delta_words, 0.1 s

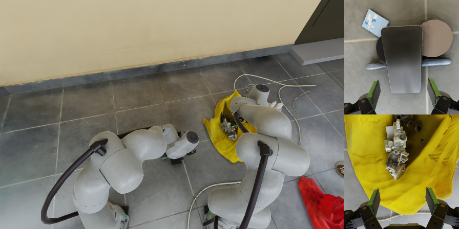R 481 1048 661, 0 100 0, 90 0 43, 82. L 58 1168 482, -20 97 12, 96 17 21, 84. Camera 1224, 2 82 57, 100 -3 0

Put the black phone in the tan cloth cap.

R right 0 tipaway 0 open 1 L left 5 down 27 away 4 tipright 1 open 1
